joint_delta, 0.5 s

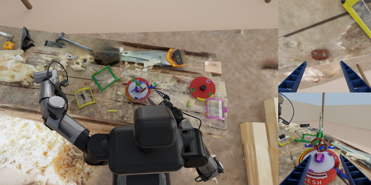R joints 26 -33 16 -131 76 -16 -2, 322 -78 147, 76 65 -8, 65 -75 9, 65. L joints -77 72 -103 -43 -66 -76 -45, 333 562 58, -22 13 -97, -49 -87 0, 76. Camera -14 33 1271, 30 -2 -95, -5 -100 1

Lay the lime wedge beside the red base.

R488269446455627523635468 L500500500500500500500501
